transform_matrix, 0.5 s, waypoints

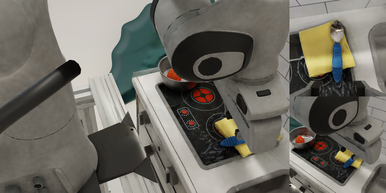R 346 -31 77, 8 -1 -100, -16 -99 -1, 39. Camera 49 -328 521, 24 68 -70, 94 -33 0
matrix: 0.984 -0.158 0.082 0.346 -0.158 -0.987 -0.005 -0.031 0.082 -0.008 -0.997 0.077; gripper: 0.039

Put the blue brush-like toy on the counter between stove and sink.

matrix: 0.982 -0.157 0.100 0.372 -0.158 -0.987 -0.002 -0.034 0.100 -0.014 -0.995 0.024
